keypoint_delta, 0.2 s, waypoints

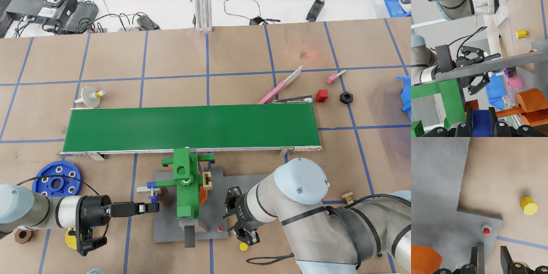R 30 708 75, -35 93 -11, 31 0 -95, 28. L -158 654 104, 100 0 4, 0 98 20, 20. Camera 807, -4 91 41, 100 5 0

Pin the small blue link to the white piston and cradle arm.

R500500500499500504501500496 L500495502500479494500517506
